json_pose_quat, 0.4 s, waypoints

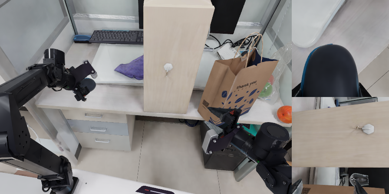R 255 -133 215, 67 72 -17, 24 1 97, 54. L 357 365 156, 61 -10 -79, -59 -71 -37, 60. Camera -128 2 714, 64 13 -76, 20 -98 0
{"right": {"position": [0.255, -0.133, 0.215], "rotation": [0.185, 0.339, 0.687, 0.616], "gripper": 0.054}, "left": {"position": [0.357, 0.365, 0.156], "rotation": [0.079, -0.870, 0.369, -0.316], "gripper": 0.060}}

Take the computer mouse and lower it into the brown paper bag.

{"right": {"position": [0.246, -0.077, 0.219], "rotation": [0.245, 0.051, 0.762, 0.597], "gripper": 0.053}, "left": {"position": [0.330, 0.233, 0.179], "rotation": [0.010, -0.650, 0.692, -0.314], "gripper": 0.019}}
